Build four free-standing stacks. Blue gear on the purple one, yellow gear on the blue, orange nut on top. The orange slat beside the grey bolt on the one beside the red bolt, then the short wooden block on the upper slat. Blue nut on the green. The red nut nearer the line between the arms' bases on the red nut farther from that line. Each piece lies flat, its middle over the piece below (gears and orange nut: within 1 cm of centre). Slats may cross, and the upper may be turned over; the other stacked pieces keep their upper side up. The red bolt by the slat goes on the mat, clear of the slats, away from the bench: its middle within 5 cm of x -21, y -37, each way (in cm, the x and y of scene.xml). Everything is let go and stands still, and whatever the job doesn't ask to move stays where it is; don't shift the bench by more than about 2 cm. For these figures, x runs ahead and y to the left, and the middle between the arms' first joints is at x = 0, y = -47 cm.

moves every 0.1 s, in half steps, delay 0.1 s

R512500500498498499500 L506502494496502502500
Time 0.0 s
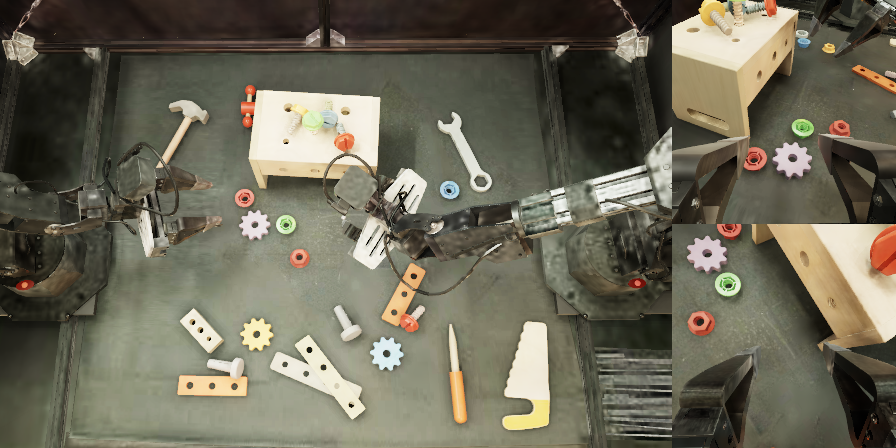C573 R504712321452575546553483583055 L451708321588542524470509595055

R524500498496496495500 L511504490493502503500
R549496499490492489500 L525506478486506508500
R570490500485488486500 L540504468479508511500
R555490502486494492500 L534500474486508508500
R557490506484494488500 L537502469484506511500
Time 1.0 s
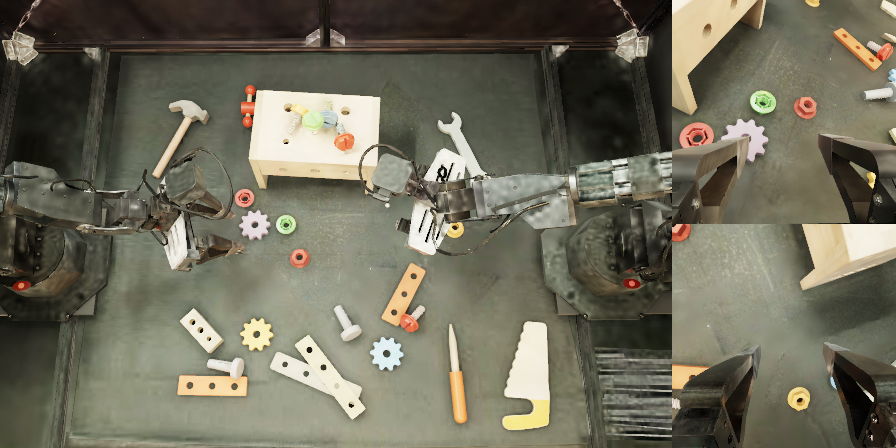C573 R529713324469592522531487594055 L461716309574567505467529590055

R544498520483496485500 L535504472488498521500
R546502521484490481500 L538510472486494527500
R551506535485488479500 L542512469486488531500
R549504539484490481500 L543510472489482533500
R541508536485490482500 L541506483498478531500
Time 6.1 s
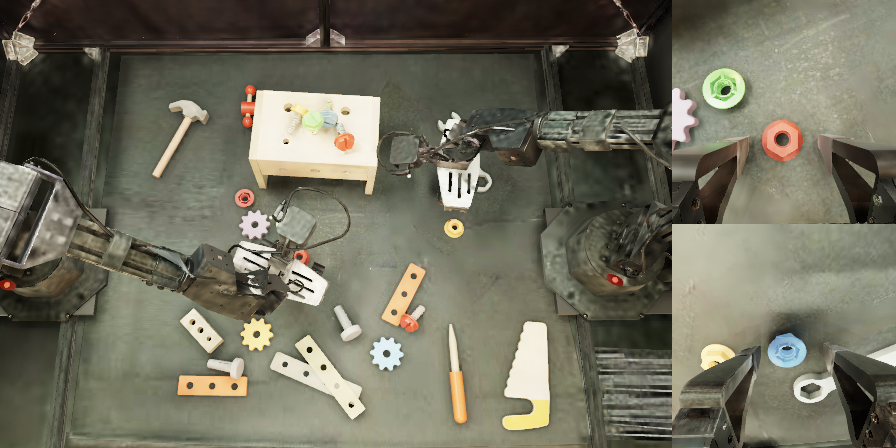C573 R546733337498600501510499599055 L483735305525584548410502544055

R507504492 L493514503
R507504492 L493512503
R504504493 L493514503
R505504496 L493510503
R504502498 L495510501
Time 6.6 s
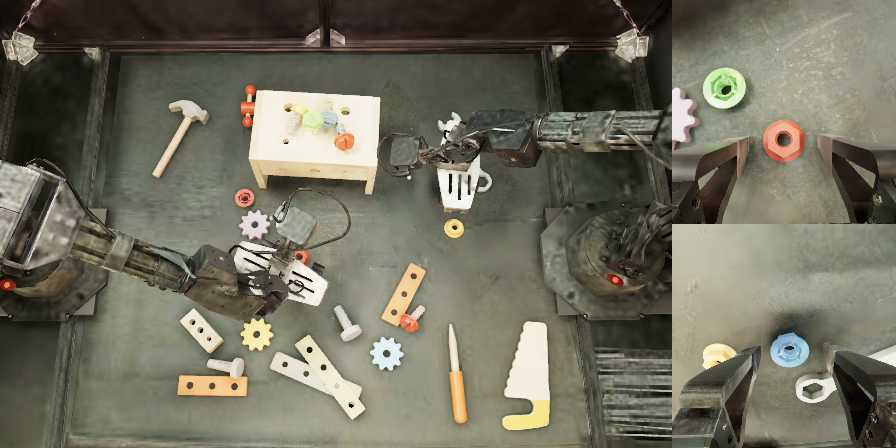C573 R547733337498600501510499599055 L483735305525584548410502544055

R504502498 L495510501
L495510501
L493508503
L495510501
L495510501
L495510501
L495510501
L495510501
L496496500
L497482498
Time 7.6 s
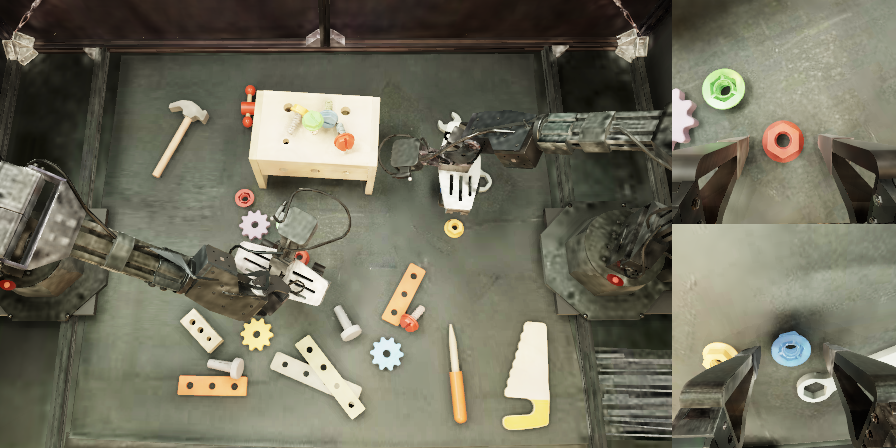C573 R547734336499600501510499599055 L482735305524584549410500544055

L498484499
L501488498
L503488499
L505488499
L505488499
L504488500
L504488500
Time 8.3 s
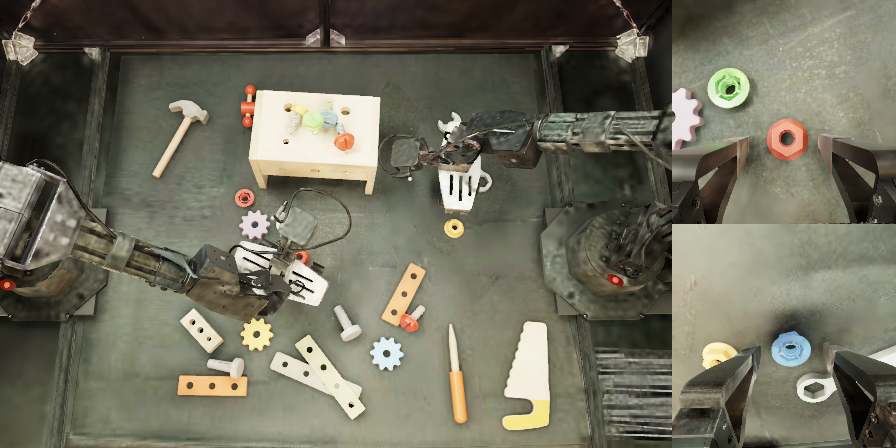C573 R547734336499600501510499599055 L482735305523584549410499544055

L503492499
L503494499
hold
hold
hold
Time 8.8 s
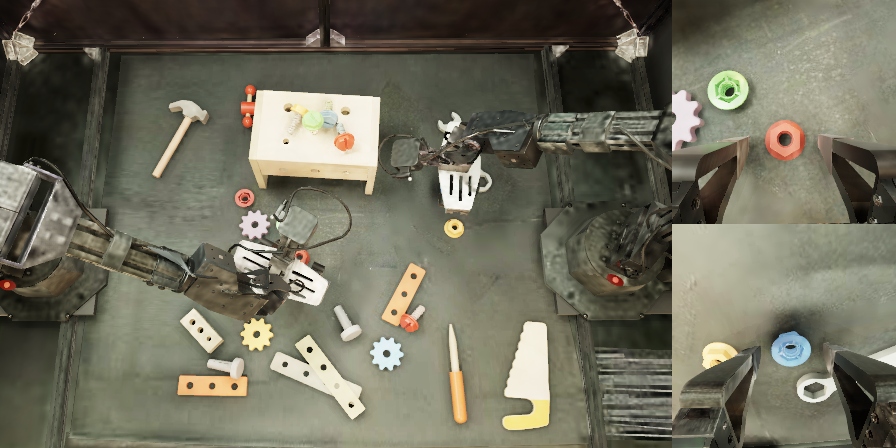C573 R547734336499600501510499599055 L482733305524584548410500544055

hold
L500500500499500497460
L500500500499500497460
L498502499500500500460
L496504500500500500475
L496504502500500500475
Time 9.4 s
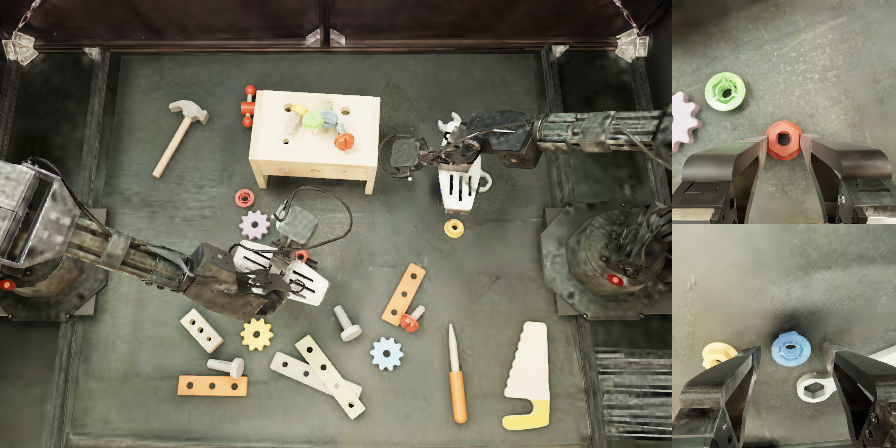C573 R547734336499600501510499599055 L483733305525584548410501545026

L496504502500500500475
L497494501
L495484501
L487464511502506501490
L478450522502512501490
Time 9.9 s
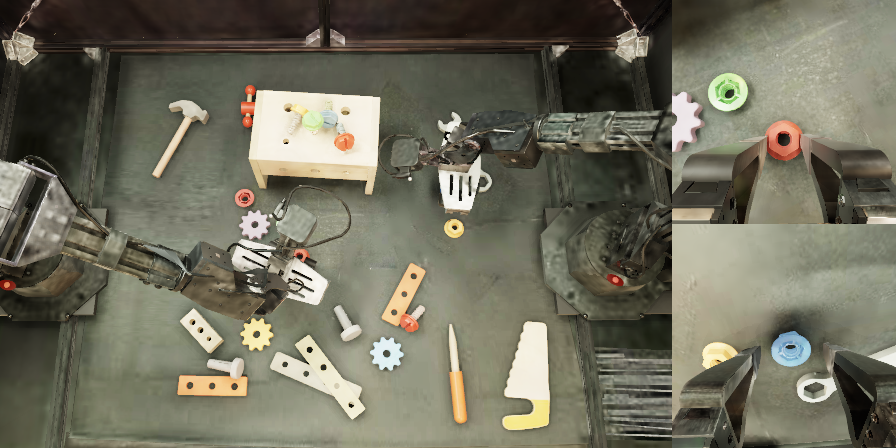C573 R547734336499600501510499599055 L481729306526584548412501547026

L464458541500518500490
L452474557499522502490
L449486561500522500490
L448494560500524500490
L445500560502528501490
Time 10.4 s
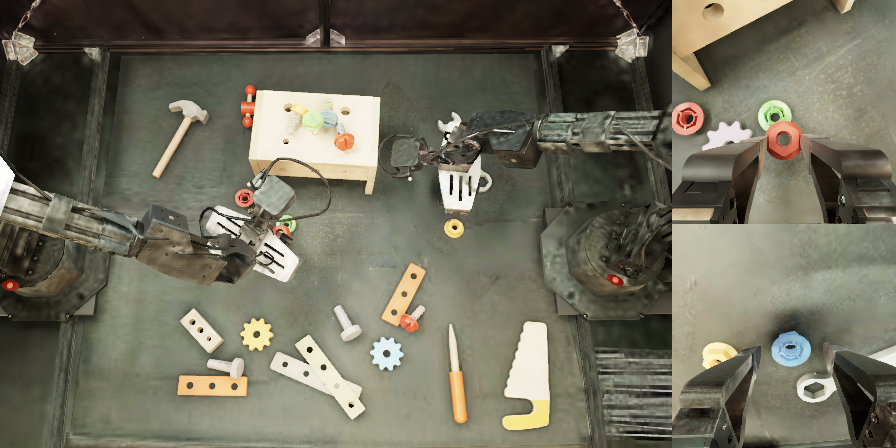C573 R547734336499600501510499599055 L471723317534584542421501561026

L446504559502526501490
L448508555499524502490
L455510548499520502490
L461510542499516502490
L470512531499512502490
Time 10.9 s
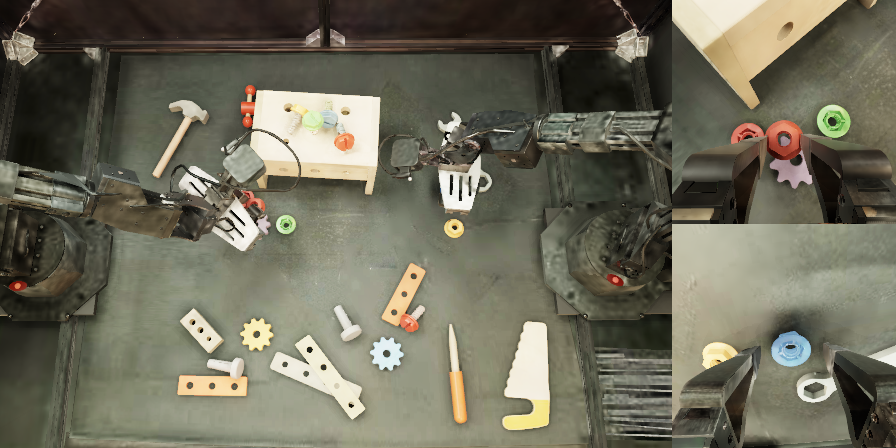C573 R547734336499600501510499599055 L462723327540584537431501573026

L475516522499510502490
L481520516499508502490
L485520514
L486520512501504503490
L488518512
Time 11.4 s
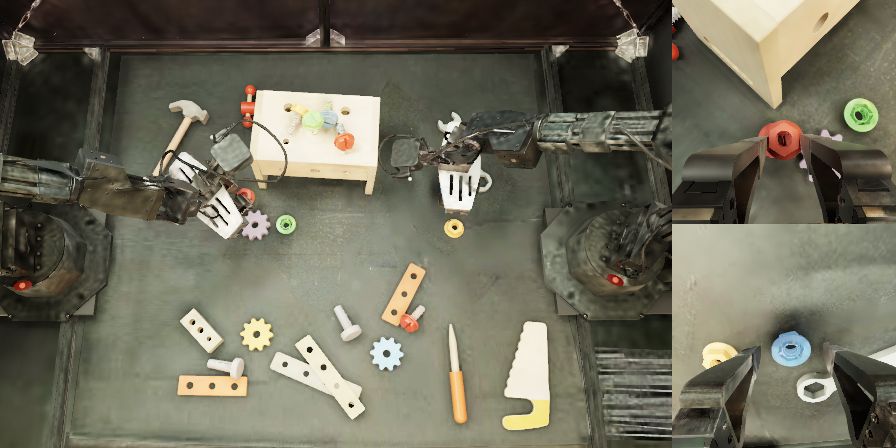C573 R547734336499600501510499599055 L458725330542584535435501576026

L491522507
L493526503
L496528500
L495524501
L495520501
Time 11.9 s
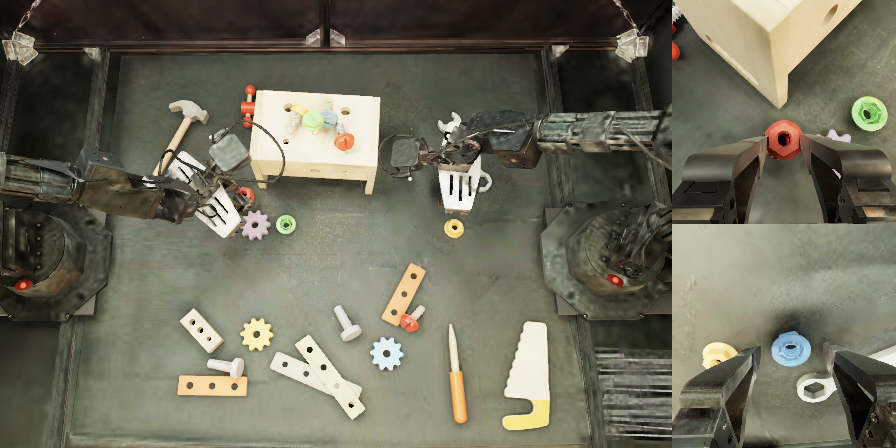C573 R547734336499600501510499599055 L458727331543583535436501577026

L495516501
L495516501
L495516501
L495516501
L495510501
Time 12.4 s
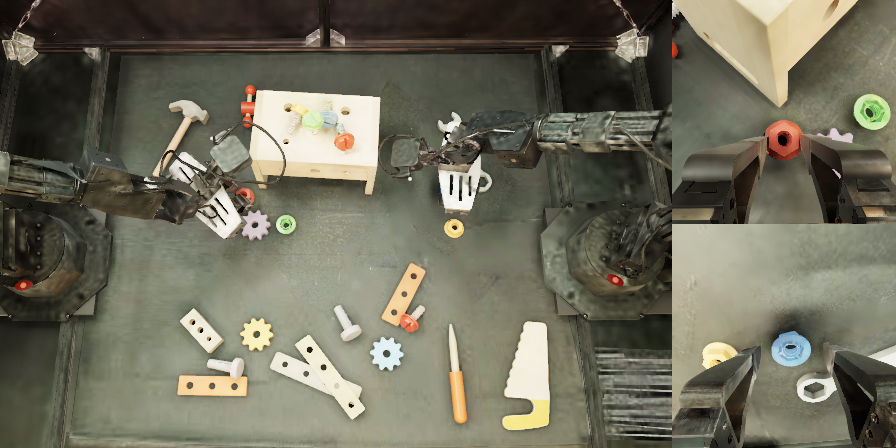C573 R547734336499600501510499599055 L457728331542584535436501577026

L497506501
L498504499
hold
hold
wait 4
R500500500498500499460 L500500500500502500522
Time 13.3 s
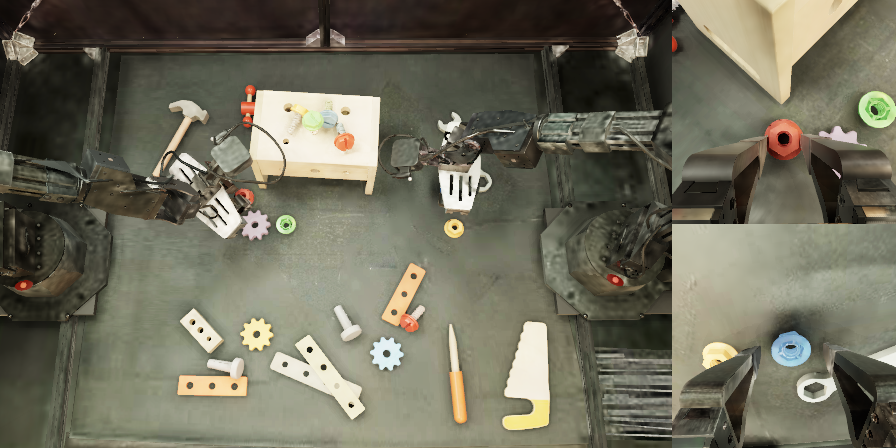C573 R547734336499600501510500599049 L457729331542584534435501576027

R499500502498500499460 L500500500500502500522
R500500500500500500460 L500500500500502500518
R497500501500500500467
R497500501500500500468
R497500501500500500468
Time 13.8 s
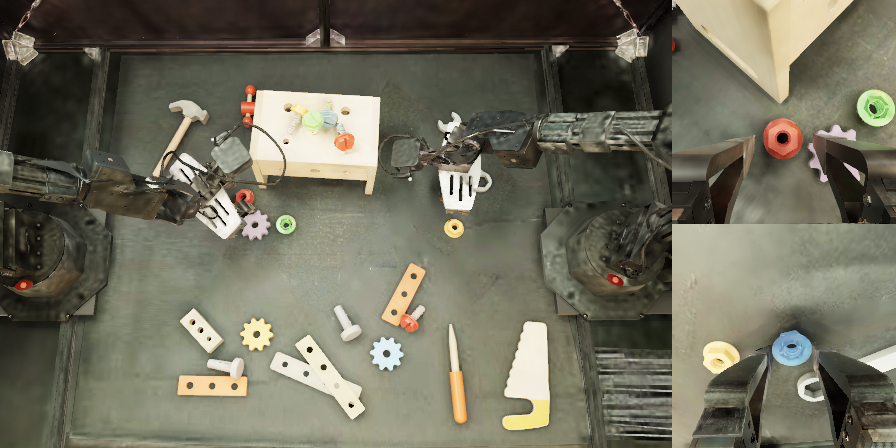C573 R547734336499600500510500599033 L457729331542584534436501577046

hold
L500488500
L500476500
L516464484498506499500
L536456468496512500500
R499492502 L555464447496518500500
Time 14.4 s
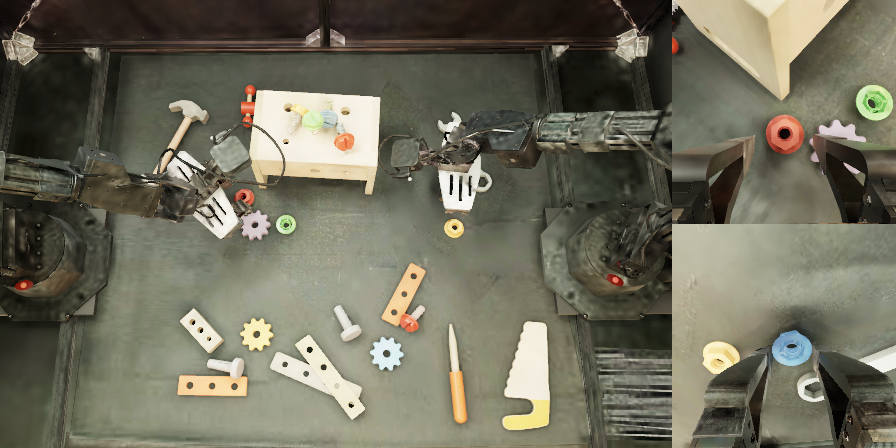C573 R547734336500600500510500599033 L458725329540586531441499580046

R500484500 L565474434496522500500
R499478502 L567484431495524501500
R496456502501494503490 L567490431496528502508
R492436502501488503490 L568490429495528504508
R493432500501486503490 L564490433495528504505
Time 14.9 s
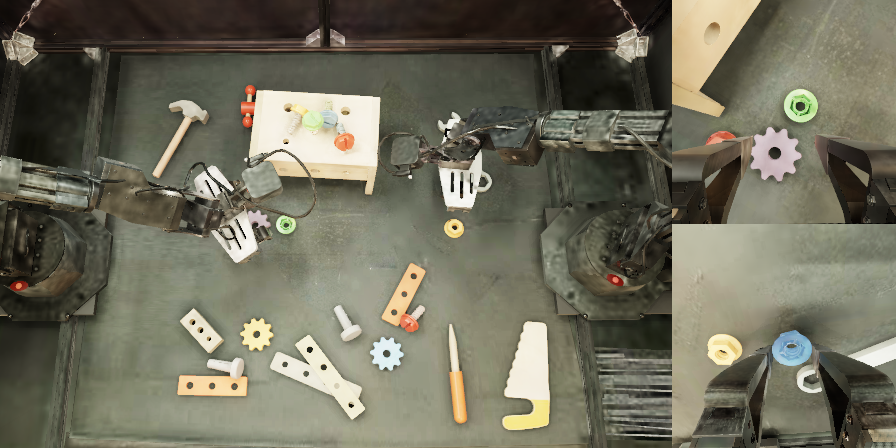C573 R547727336501600499506501600033 L470724315542589520458499591053

R488426500501484503490 L561490437495526501500
R480418498501480503490 L558490439495526501500
R477412496502478504490 L559490437496528502500
R481438496502484504490 L544488454497518501500
R475442494501484503490 L543490456497518501500
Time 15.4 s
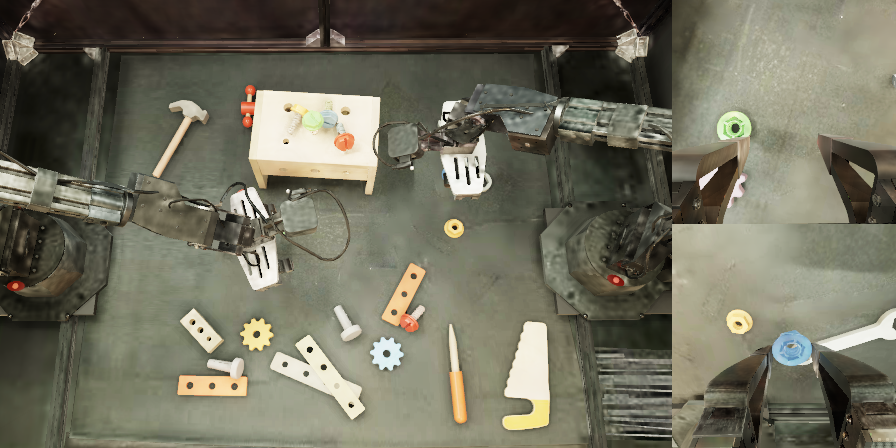C573 R544712335500600499494501600033 L479724304540591510476499597054

R464434494501478503490 L549488450497522501500
R454426491501474503490 L557486441496528502500
R467448492501482503490 L542486453497520501500
R460460490501482503490 L542486453497518501500
R446460489500476500490 L550486448497522501500
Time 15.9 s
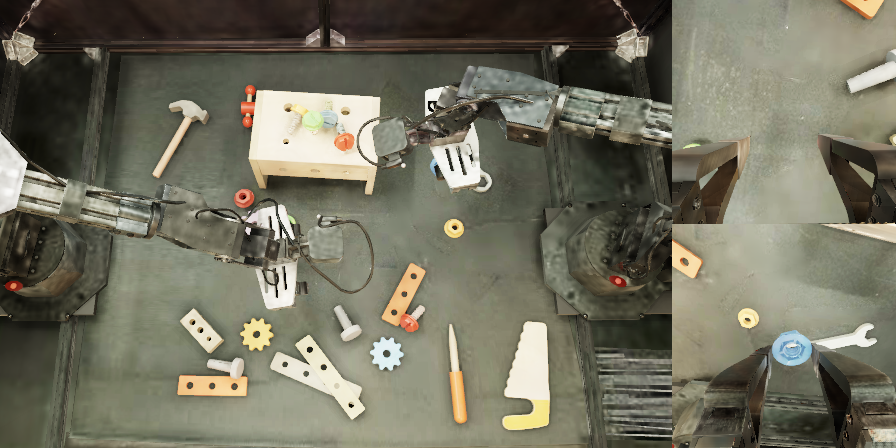C573 R536701334499600500481500598033 L486725297537593504490500600054

R432454485500470500490 L556486438498528503500
R453468488500480500490 L542484453497518501500
R449476488501480503490 L540482456498516499500
R437480488501476503490 L544484454498518499500
R423478484502472501490 L549484446500522500500
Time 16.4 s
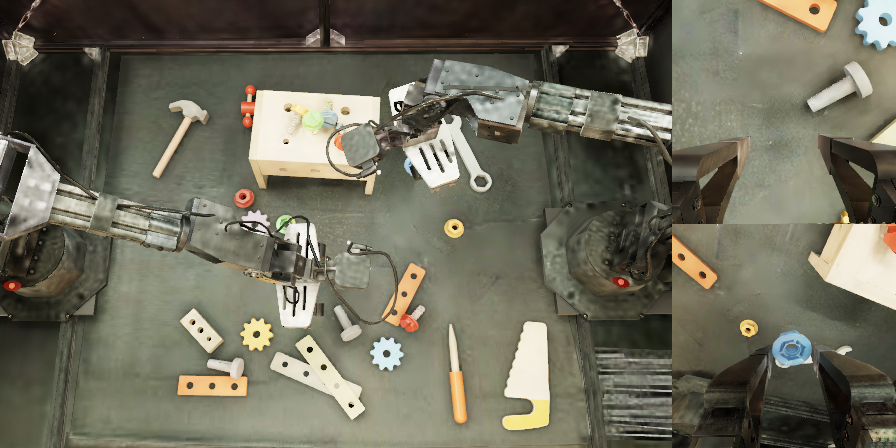C573 R522695330499600499461500592033 L495725288532595498508500600054

R418484481500470500490 L548484443500522500500
R418488481499468502490 L549482441498522499500
R420492482501470503490 L548482443498520499500
R420496482501470503490 L546482446498518499500
R419502479501470503490 L543482449498518499500
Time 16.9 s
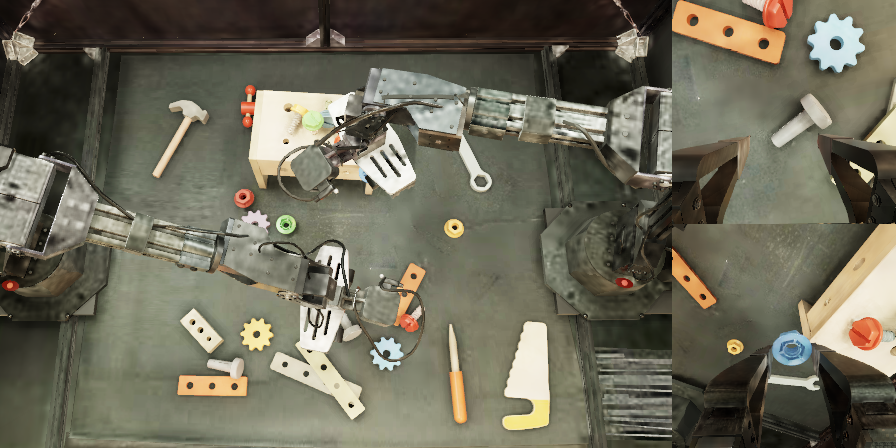C573 R504695326500600499441501581033 L503726278528596493523500597054

R419506479501470503490 L544482450498518499500
R423512481501470503490 L540484454499514497500
R424518482501470503490 L534486460499510497500
R426524483499472502490 L532484463498510496500
R449512488501482503490 L525480471499508495500
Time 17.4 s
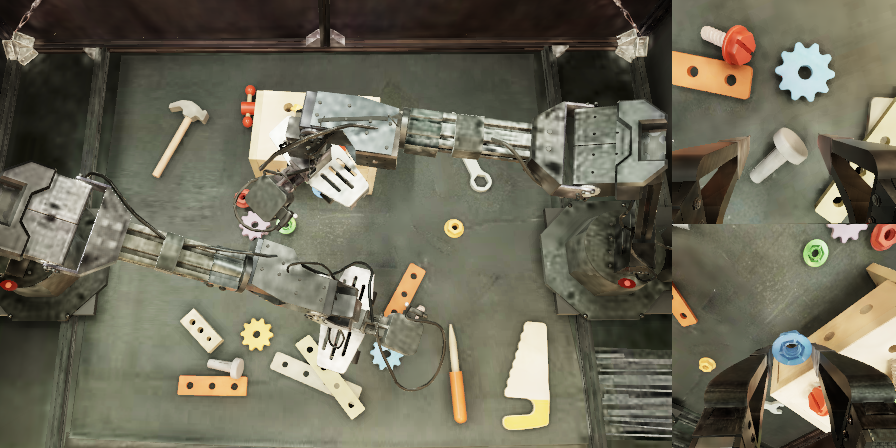C573 R489700322501600499425501567033 L508728273524597492531500595054

R459522491501482503490 L521482473499506495500
R455532489500478504490 L520482475499506495500
R449548488500476504490 L523484474499506495500
R464528490500482504490 L521480477497506493500
R472532492500484504490 L515480479499504495500
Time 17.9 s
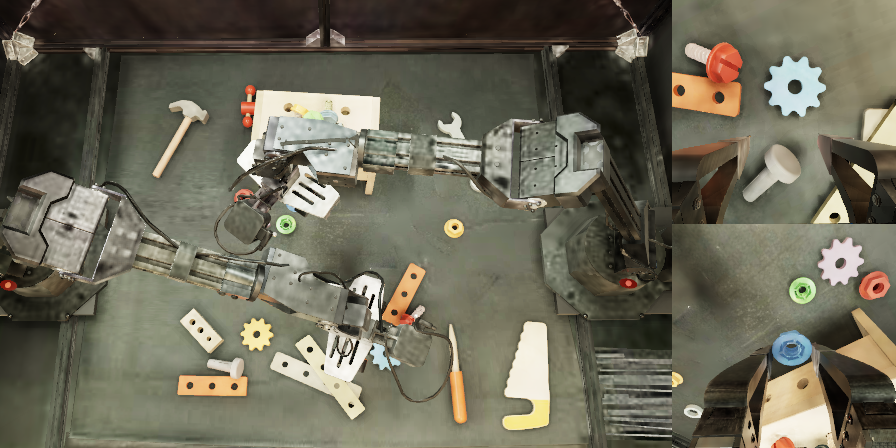C573 R480711320501600499416502555033 L510730270523597491534500594054

R475542494500482504490 L513480482499504495500
R475550494500482504490 L513478482497504493500
R481534493500486504490 L512478484497502493500
R489526496500490504490 L514476485497502493500
R493522496500490504490 L514478485497502493500
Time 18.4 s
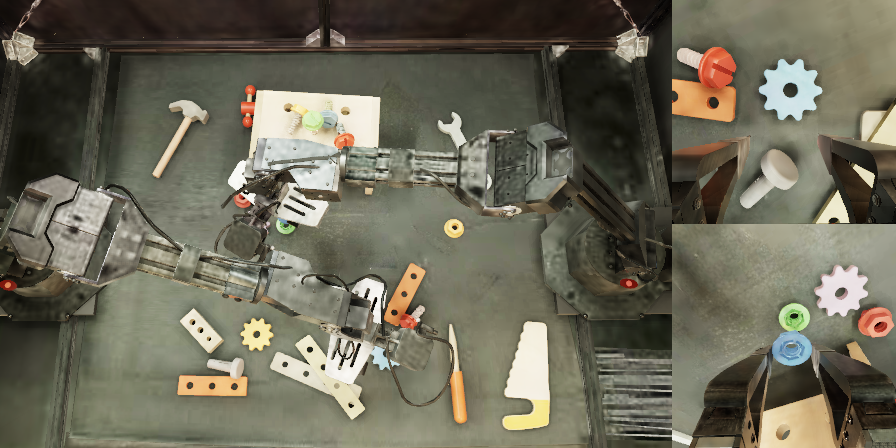C573 R476722319500600499411501545033 L510731270523597491535501594054

R498522496501492503490 L514478485497502493500
R500520496500492500490 L514476485497502493500
R502516497 L514476485498502492500
R504510498 L514476485500502493500
R504508498 L514476485499502495500
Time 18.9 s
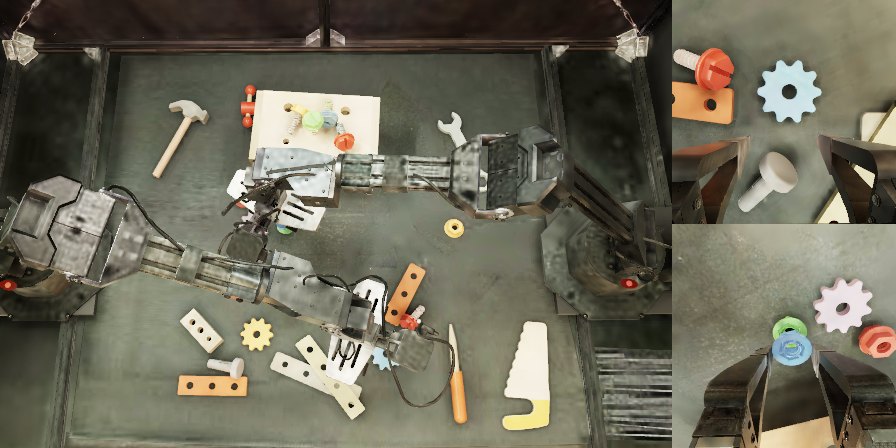C573 R475727319500600499409500542033 L511731269523597490536501593054

R504508498 L513476487497502493500
R504510498500496500490 L514476485497502493500
R504508498 L513476487497500493500
R504500498 L510478487499502495500
R504494498 L506482490
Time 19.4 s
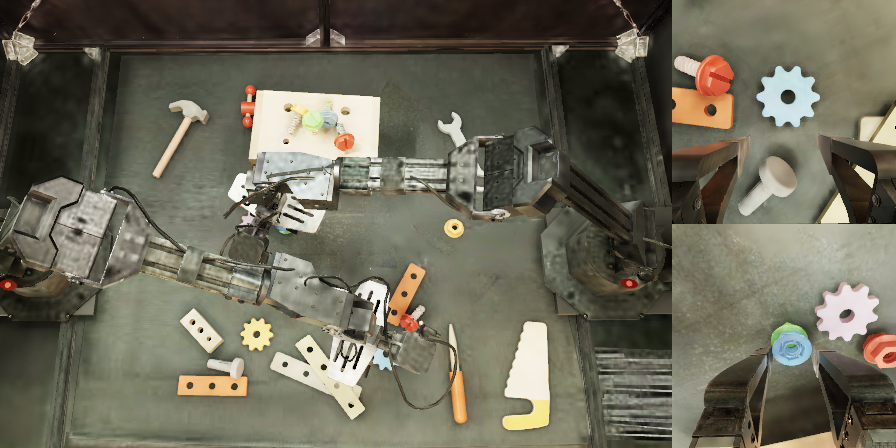C573 R475730319500600499409500541033 L512730268524597490536501593054

R505494499 L503486495
R505494499 L504488500
R504496498 L504488500
R504494498 L502490501
R504494498 L502494501
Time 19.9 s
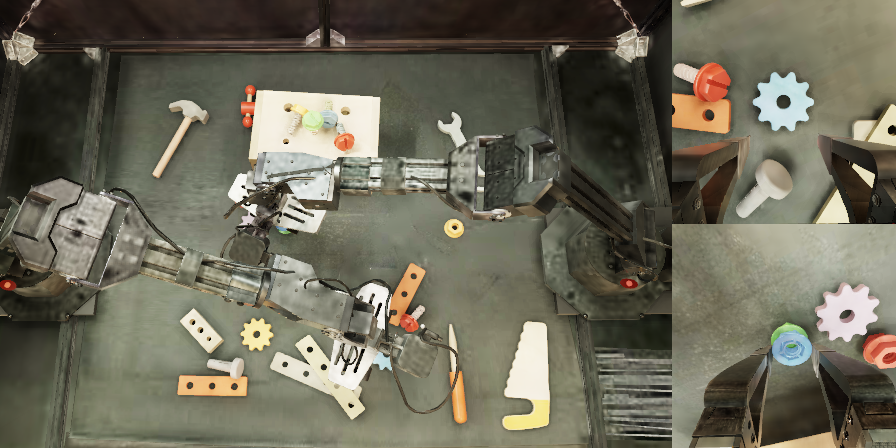C573 R475730319500600499409500540033 L512729267525596489537501593054

R503494499
R501494498
R500496500
hold
R498496499
R498496499
R497496501
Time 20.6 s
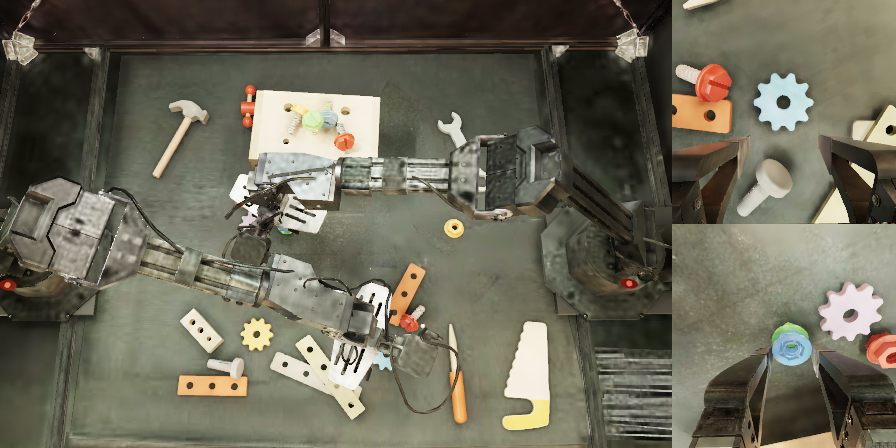C573 R476730318500600499408501540033 L512729267525596489537501593054

R498496499
hold
R498496499
R497496501
R497496501501500503522 L499510502
R498496499501500503522 L499520502
R498496499499500502518 L496530502
R497496501 L491542507500500500500
R500486504 L490544505
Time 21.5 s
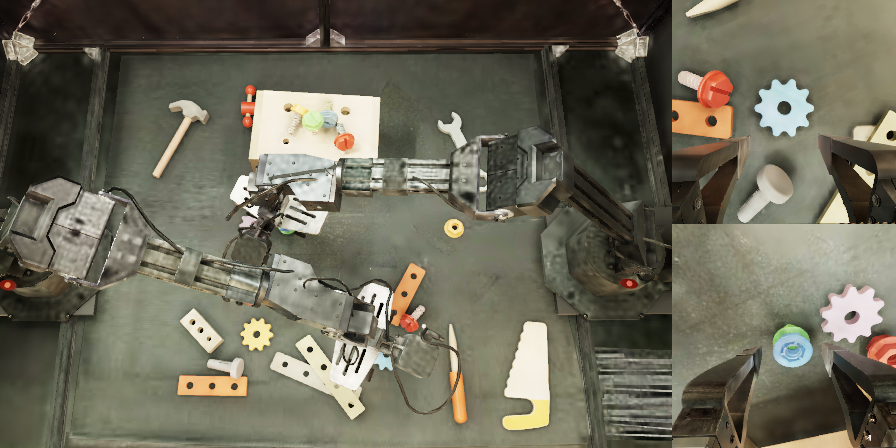C573 R476730318500600498408501540053 L513730267528595489537500593054

R500474504 L490542505
R505446503501502503500 L492536505501498505500
R509424505501504503500 L492536505503498507500
R508430507501506503500 L492534505502500508500
R526442507501506503500 L496532502500500507500
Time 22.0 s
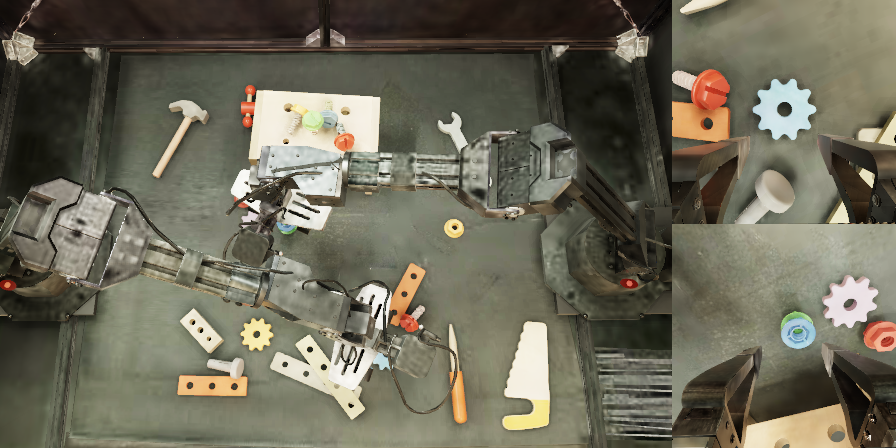C573 R479721318501600498409502541053 L513732267528595489537500593054

R544442508501508503500 L499528502
R559442510502510501500 L502526501
R543464510500508500500 L501524503
R549478511500508500500 L501526503
R567488510501510498500 L501526503
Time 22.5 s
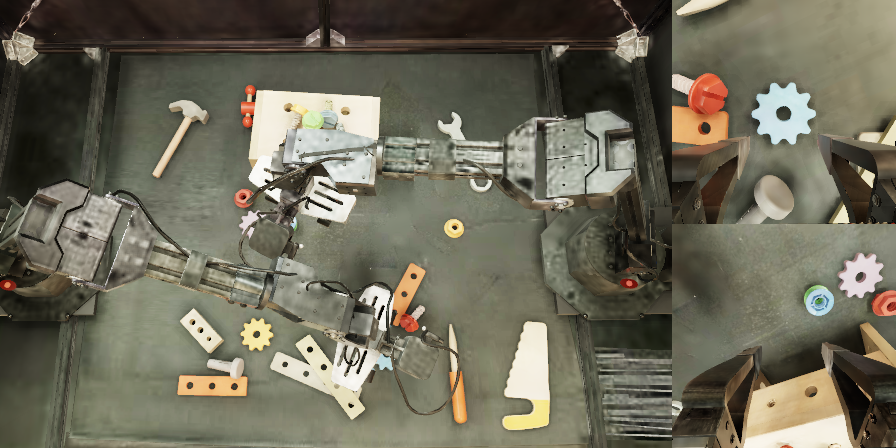C573 R490709317499600499410500544053 L515732267528595488538500593054

R578482510500510500500 L501524503
R558488509500508500500 L499526502
R559496507501510498500 L498524503
R570504505499512497500 L498524503
R581502502499510497500 L498524503
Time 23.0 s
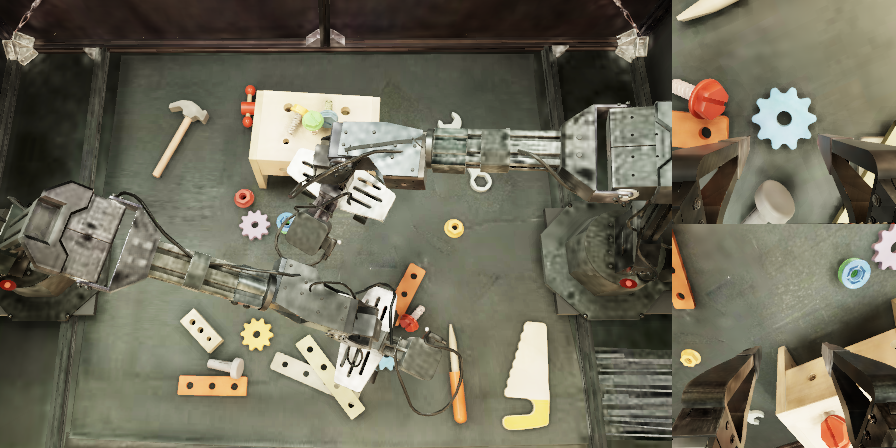C573 R504705317498600499413499549053 L516732266528595488538500593054

R561504504499508497500 L498524503
R560508501499510497500 L495526504
R571512498499512497500 L495526504
R580512495499512497500 L496526502
R559514498499510497500 L498518503
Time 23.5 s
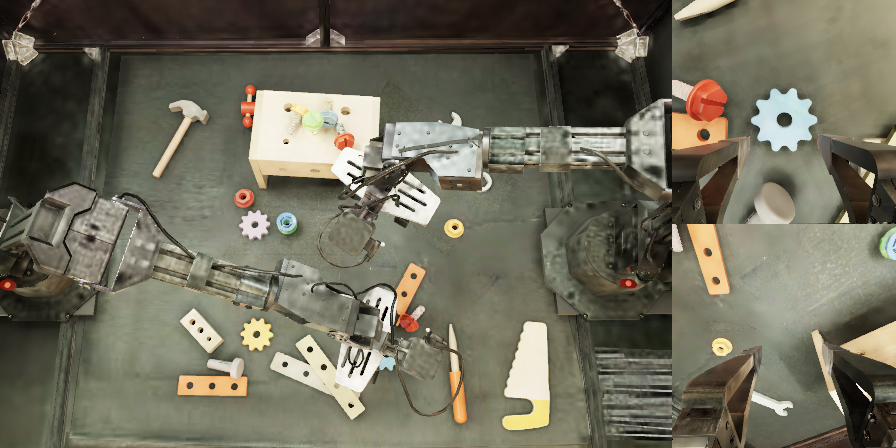C573 R519704316497600499416498554053 L515734266526596489538501593054

R560514494499510497500 L501510503
R569516490499510495500 L501506503
R579516485500510496500
R558518488499508495500
R558518486499506495500
